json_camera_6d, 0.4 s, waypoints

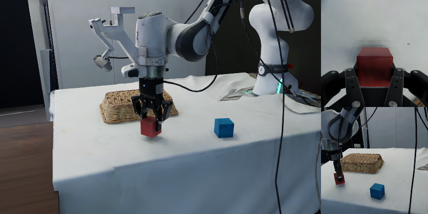R -29 62 901, 0 94 35, -85 -19 50, 50. Camera 411, 0 -94 -35
{"arm": {"position": [-0.029, 0.062, 0.901], "rotation": [-0.532, 0.293, -0.794, -0.847, -0.188, 0.498], "gripper": 0.050}}

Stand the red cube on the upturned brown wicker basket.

{"arm": {"position": [-0.045, -0.027, 0.945], "rotation": [-0.669, 0.261, -0.696, -0.743, -0.232, 0.627], "gripper": 0.011}}
